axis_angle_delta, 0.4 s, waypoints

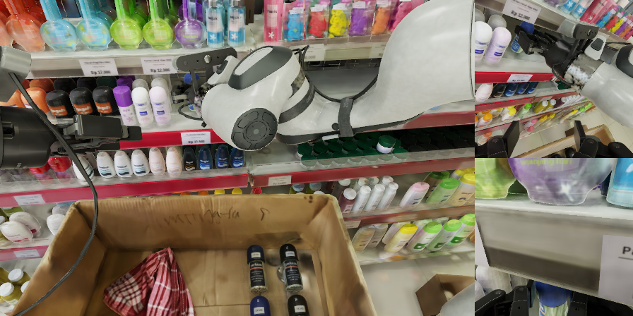R 513 40 448, 90 36 -26, 37 -93 0, 41. L 234 119 503, 56 -66 -50, -37 -74 57, 68. Camera -120 -45 792, 72 -3 -69, -4 -100 0

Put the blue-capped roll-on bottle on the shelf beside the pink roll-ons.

right position: 0.0 -0.1 -0.3; rotation: -0.20 -0.16 -0.97 0.1; gripper: 6.2
left position: 0.0 0.0 0.0; rotation: 0.51 0.69 -0.51 0.7; gripper: 6.7
